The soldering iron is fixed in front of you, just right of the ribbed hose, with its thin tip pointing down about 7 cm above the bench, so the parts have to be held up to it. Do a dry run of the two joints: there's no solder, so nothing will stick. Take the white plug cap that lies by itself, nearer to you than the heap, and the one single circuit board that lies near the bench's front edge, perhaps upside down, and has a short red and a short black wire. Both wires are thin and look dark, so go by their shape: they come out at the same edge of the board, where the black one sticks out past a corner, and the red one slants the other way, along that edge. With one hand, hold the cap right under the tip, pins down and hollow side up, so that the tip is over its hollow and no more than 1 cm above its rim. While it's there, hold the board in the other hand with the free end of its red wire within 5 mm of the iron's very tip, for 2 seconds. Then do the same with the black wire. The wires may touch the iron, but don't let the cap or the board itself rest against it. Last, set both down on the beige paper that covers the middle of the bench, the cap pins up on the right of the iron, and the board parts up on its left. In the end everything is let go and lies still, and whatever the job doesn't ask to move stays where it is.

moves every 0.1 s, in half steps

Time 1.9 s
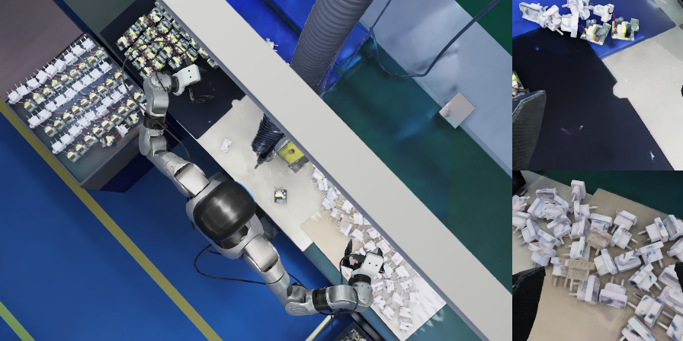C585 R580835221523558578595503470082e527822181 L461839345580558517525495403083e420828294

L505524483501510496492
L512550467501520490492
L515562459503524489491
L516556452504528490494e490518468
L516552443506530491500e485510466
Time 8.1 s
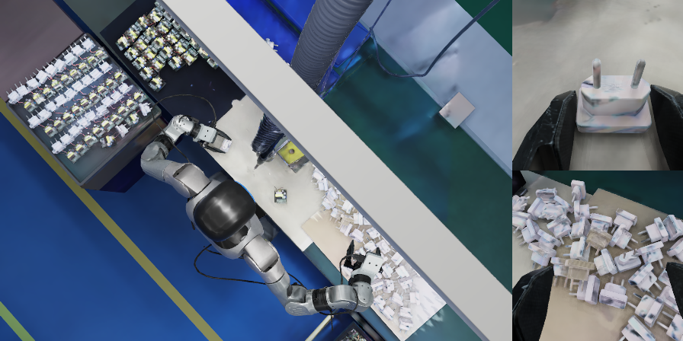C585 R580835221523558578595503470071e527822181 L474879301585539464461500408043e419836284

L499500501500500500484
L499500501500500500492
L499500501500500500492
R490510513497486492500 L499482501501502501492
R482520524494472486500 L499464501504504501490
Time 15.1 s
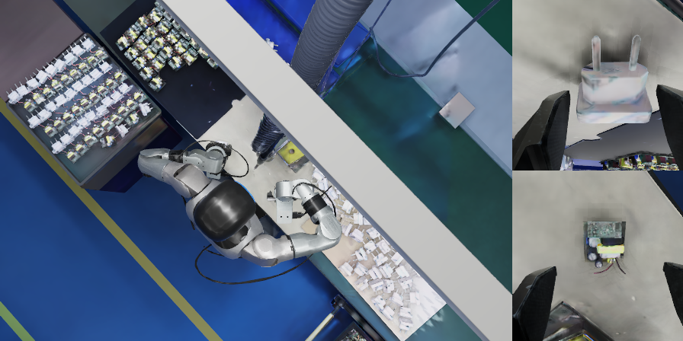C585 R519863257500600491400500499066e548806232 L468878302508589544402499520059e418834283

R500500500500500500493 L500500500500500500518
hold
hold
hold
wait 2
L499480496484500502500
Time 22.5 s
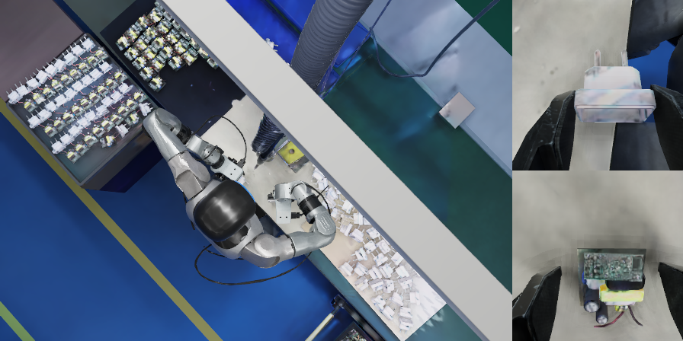C585 R520880256500600491400500498061e546816233 L485872270556570456442495419043e429809309

L539508485507486501490
L534508494509492503490
L531508494507496501490
L523508494506496503490
L517506494
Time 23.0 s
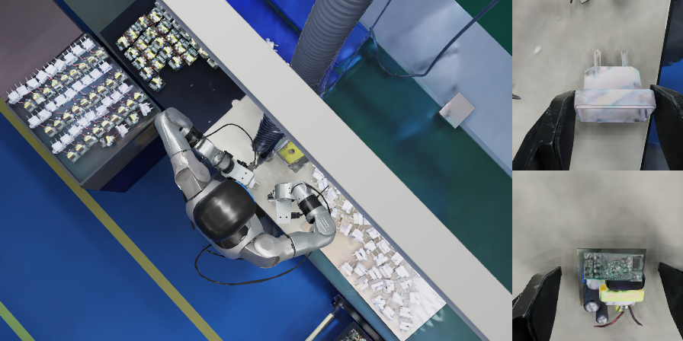C585 R520880256500600491400500498061e546816233 L493875270559573464448500415043e435816311

L510502496503498500490
L503506494
L501510493
L500514494
L500516497
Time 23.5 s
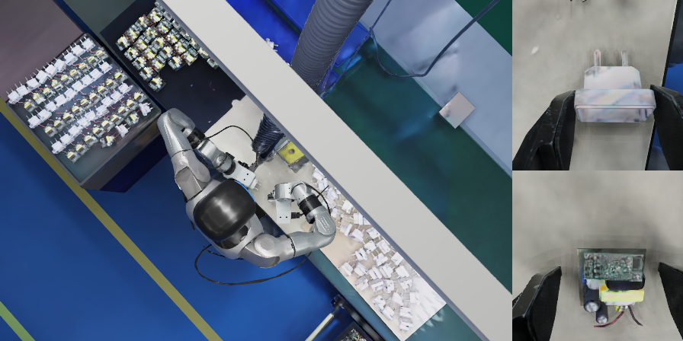C585 R520880256500600491400500498061e546816233 L494877269559573465449499414043e437818311

L500514497
L500510500
L501502496
L503500494
L501500496
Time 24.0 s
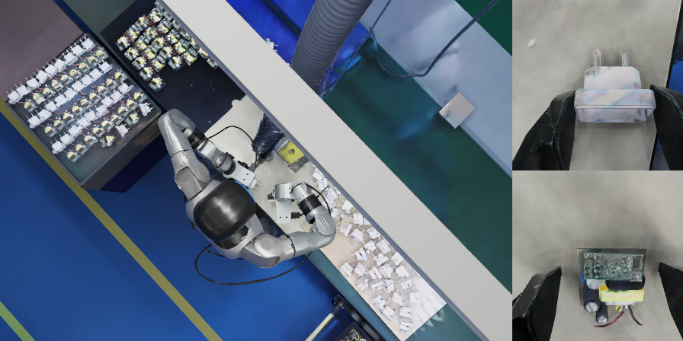C585 R520880256500600491400500498061e546816233 L494878269558573465449500414043e437819310

L501498496
L503498494
L503498494
L503498494
L503496494
L501498496
L503498494
L503498494
L501498496
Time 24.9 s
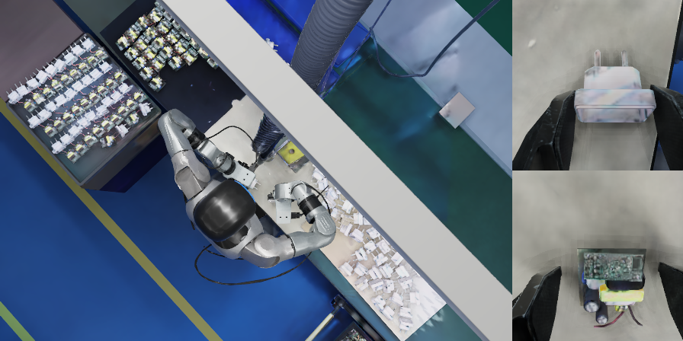C585 R520880256500600491400500498061e546816233 L494879269558573465449500414043e437819310

R500500500500500500492 L501498496499502499528
R500500500500500500492 L501498496499502499528
R500500500500500500484 L500496494499502499518
R500500500500500500484 L500496494
R500500500500500500484 L500496494
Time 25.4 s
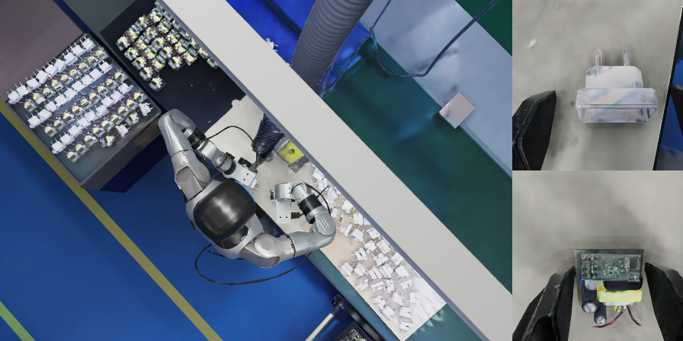C585 R520880256500600491400500498043e546816233 L494879270558573465448501414069e437820310

R500500500500500500484 L500496494
R500500500500500500492 L501496496
R499502499500500500484
R499502499500500500492
R500502497500500500492
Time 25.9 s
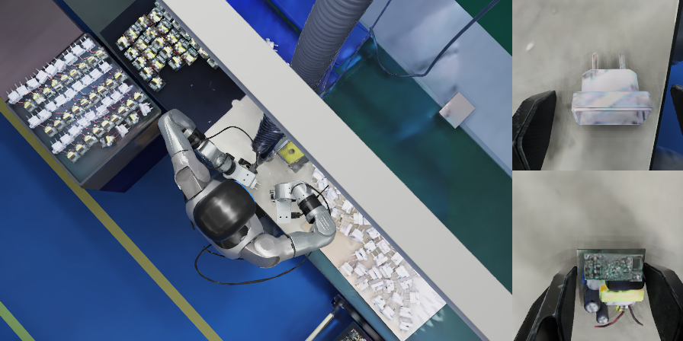C585 R520880256500600492400500498040e546816233 L494878269558573465448500415069e437819310

R496474499499502501492 L493486504
R494444500499506501490 L487474507
R476442502494520503490 L482466510
R456458505492534506490 L480468509
R446474507489542509490 L475472515497498500500
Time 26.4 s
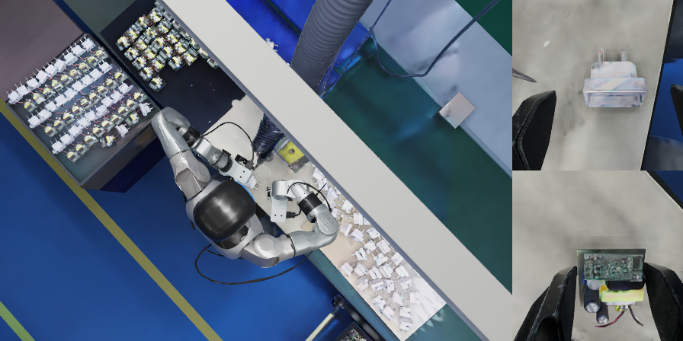C585 R515872257498599489401499510040e546812234 L491872272560573466449502414069e433812310

R449478506490544507490 L472476520497494497500
R452478509492544506490 L465486530496490493500
R451478511492544506490e493488521 L462494533494490489500
R449480512492546506490e491484527 L458502540494488489500
R451482511490546504490 L460502542494488489500
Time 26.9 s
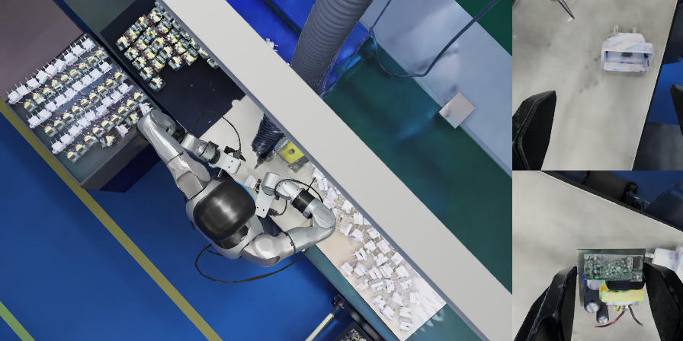C585 R506868260491599485408497539040e545811239 L485869278566568469455502411069e426803306

R449486515489546503490 L458500543494486489500
R451484522490544499490 L455500546496484490500
R452488535493542490490e463488559 L453496546496482490500
R457492545494542483490e452480570 L451496545496482493500
R460500547491540478490 L453496543496484493500
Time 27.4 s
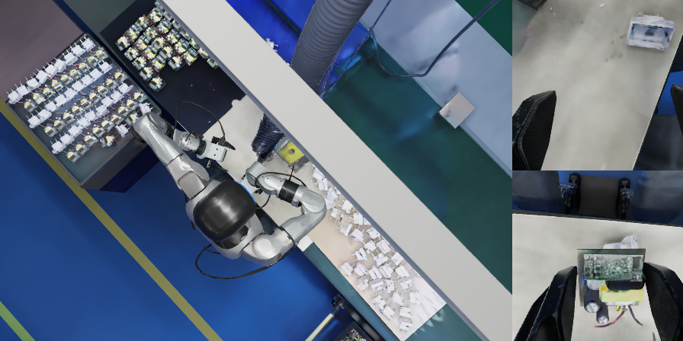C585 R494865265490598483424504565040e538810249 L477868287576559474466502406069e424800304

R461506549491540475490 L454498545497484494500
R463508553494540477490 L457502542499484496500
R468508553497544480490e427486546 L460504536497486497500
R477512547504548487490e450486529 L464506532499488499500
R481516540508548494490 L465506530499488499500
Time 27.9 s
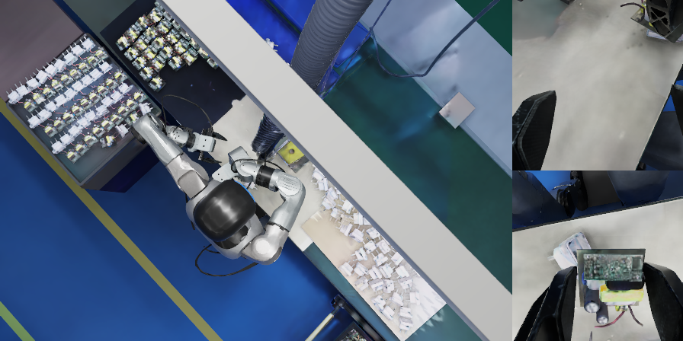C585 R485868276500598482450516585040e522809261 L471866295584551480475502403069e423802304

R482520530511546503490 L467508529499490501500
R483518529514544505490 L467508529499490501500
R485516527516544507490 L467508529499490501500
R483516529517542508490 L466508526499492501500
R485518524516534507490 L468508525500492503500
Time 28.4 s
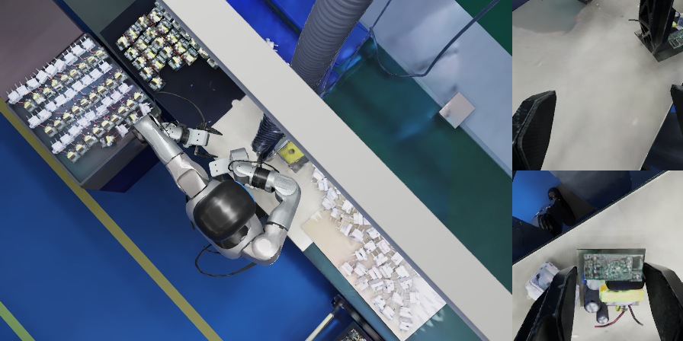C585 R482873280493599491477508597040e519814261 L468865299587547483480501402069e423805304

R489520520513526504490 L469510523501492504500
R493516518511520503490 L471510519501494504500
R497512517510514501490 L475510515500496506500
R497510511506506500490 L476510513500496506500
R497512509 L475510512500494506500
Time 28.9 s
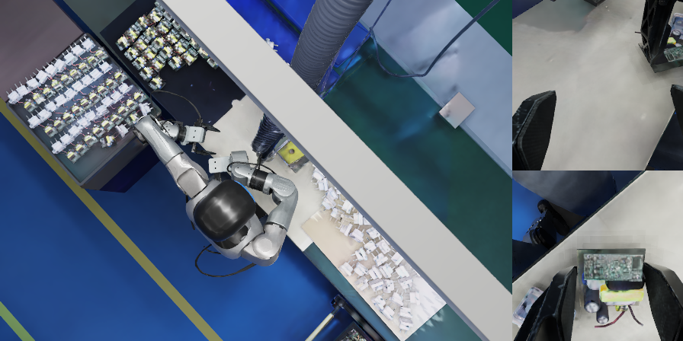C585 R480877282490599497491502600040e518819260 L466865302589543485483501401069e423807304

R499514507 L473510513500494506500
R497514506 L473510513502496507500
R497510506 L476510513502496507500
R497504506 L478510509502498507500
R497500506 L479510505500498508500e491498492
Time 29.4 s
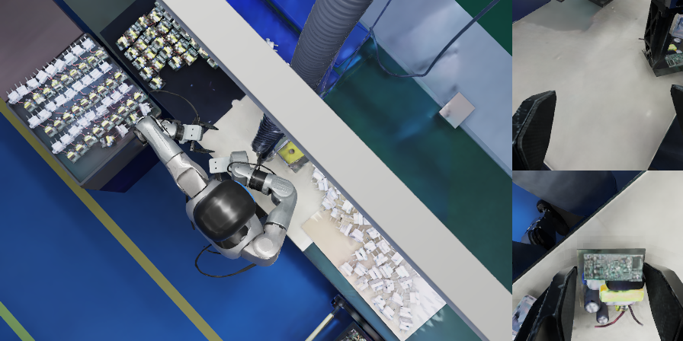C585 R481880282491600497491502600040e517820259 L464865303590542486485500401069e422809303

R497498506 L479512505502498510500e491496492
R497498506 L486510509503498508500
R496498504 L492506511506500506500
R497498503 L485508504502498507500
L486508500500498506500
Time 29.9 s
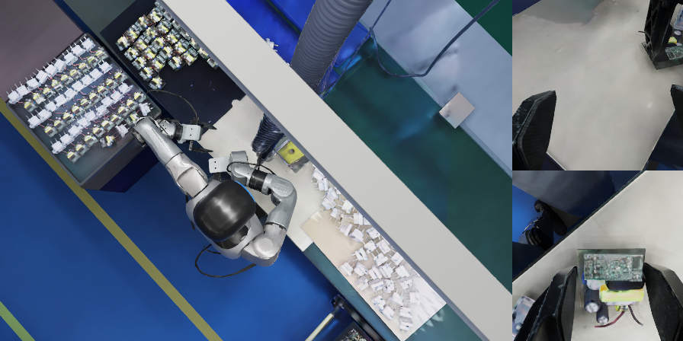C585 R480880283490600498490501600040e517820259 L463866304589544487485501401069e422808303

L492504500
hold
hold
hold
hold
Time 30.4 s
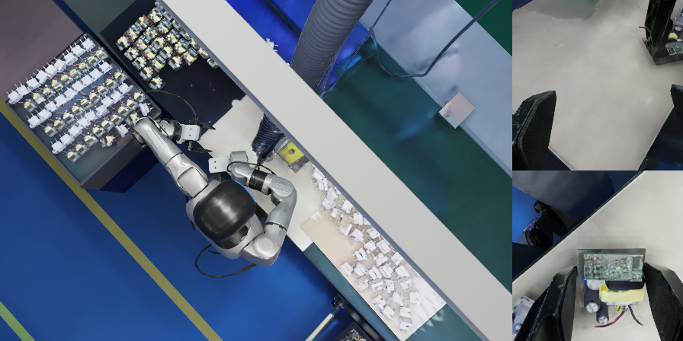C585 R480879283490600498491501600040e517820259 L462866304589545488486501401069e421808303

R500500500500500500530
R500500500500500500530
R500500500500500500520
hold
hold
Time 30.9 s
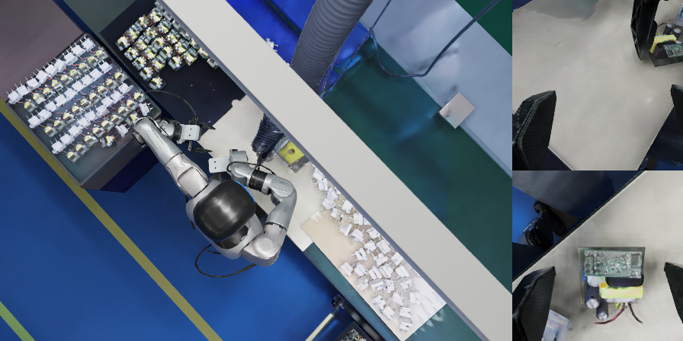C585 R480879283490599498491501600069e517820259 L462866304589545488486501401069e421808303

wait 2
R504472499500498500500
R507442498500496500500
R507450498
R505470489497484503500
R510480481497468503500
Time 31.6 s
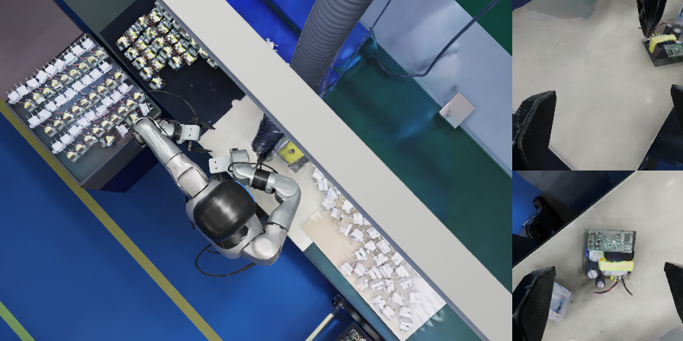C585 R481872283490599499486500599069e519816260 L462866304589545488486501401069e421808303

R514484480497458503500
R510490476497454503500
R511494477499454501500
R511494480500454500500
R514496477499454501500 L506502491
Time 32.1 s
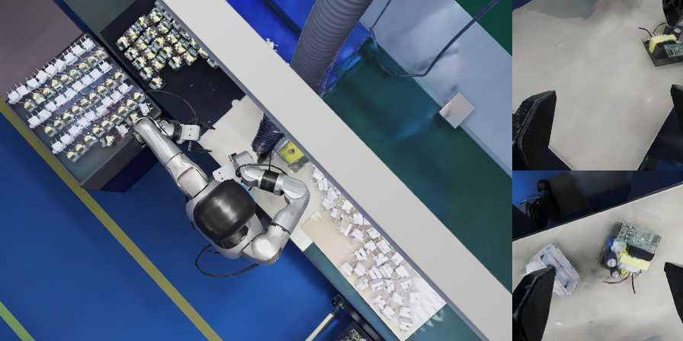C585 R484869278488599494452500588069e527811258 L462866304588545488487501401069e421808303

R518494476499454501500 L510502484500496500500
R533490460499466504500 L511504477
R544486446496478507500 L512502476499498499500
R539488448496488507500 L511502480
R536488446494500509500 L511502480499498499500
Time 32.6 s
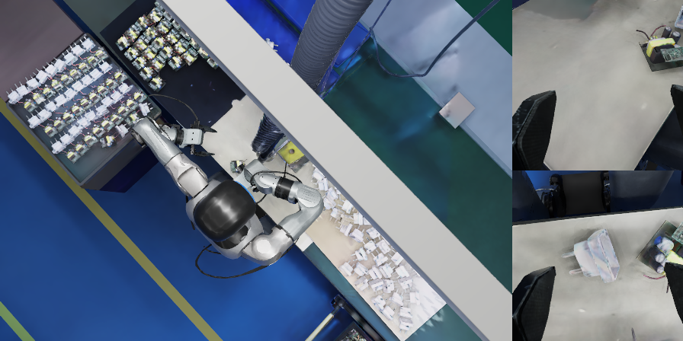C585 R492867270485598490437498578069e536808252 L464867301589545492490502401069e421808302

R542488443493512510500 L512502479499496499500
R539490451493514510500e546504438 L511502480
R519496469495520511500e530512451 L510502479499498499500
R507498484495528514500 L511502477499498499500
R510502493495538511500 L514502471497496497500
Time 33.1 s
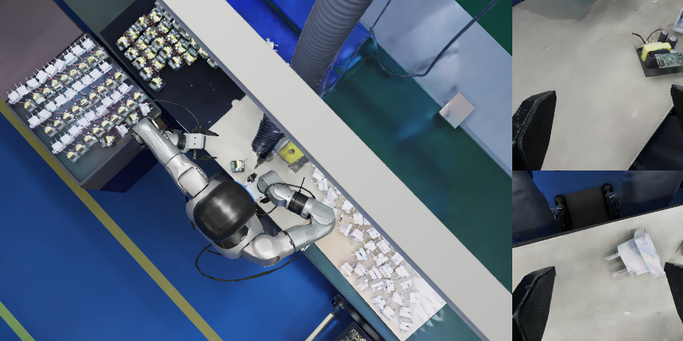C585 R498866262475596490451496587069e544809240 L466868298589545495494502400069e421808302

R507504496493542513500 L517502471
R504504496493542516500 L518502470497496497500
R506504497493544516500 L518502470e490506490
R506504497495542514500 L516500469499496496500e490506490
R504504499493542513500 L522498474500496494500
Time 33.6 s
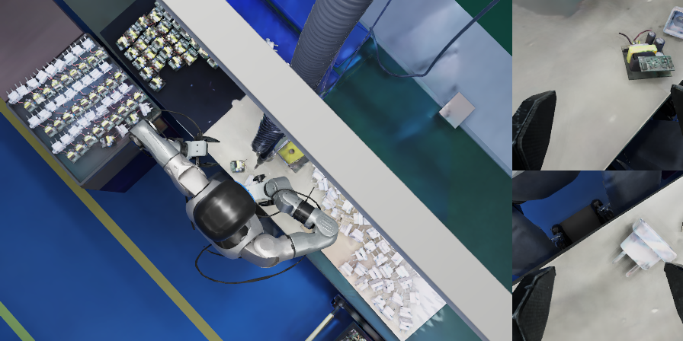C585 R499867261463593496478496598069e547813232 L467869294588547499498500400069e419808301

R504504499493542513500 L526496476501498493500
R504504499493542516500 L519500471499496496500
R504504501495542514500 L518500470
R501504504496542516500 L518500470499496496500
R496506510499542516500e492532468 L518498470
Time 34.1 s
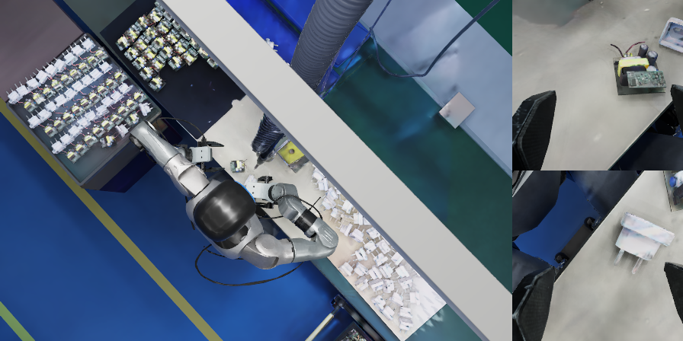C585 R499869262452588507514499599069e547818224 L471870290590544503503502400069e419811300

R493508516499542516500e488538469 L518498470499496496500
R492508523502538513500 L518498470499496496500
R492506523503532511500 L517498471497496497500
R495508517502528510500 L514496474
R496504510500516506500 L510494481
